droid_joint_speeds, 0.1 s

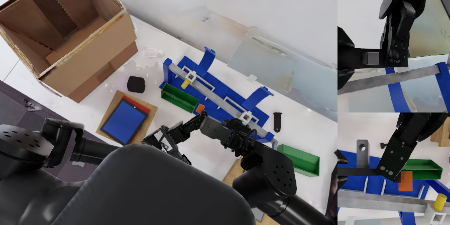R joints -33 -50 74 -141 11 75 39, 339 -105 226, 33 26 -91, 94 -1 34, 19. L joints -4 27 -79 -91 -73 50 36, 335 -26 232, 83 -50 25, 34 9 -94, 32. Camera 159 20 966, 17 9 -98, 47 -88 0

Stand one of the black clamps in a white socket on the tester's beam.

[0.15, 0.00, -0.06, 0.01, 0.41, -0.10, 0.29, 1.00, 0.00, -0.01, 0.01, 0.00, 0.01, 0.01, 0.00, 1.00]
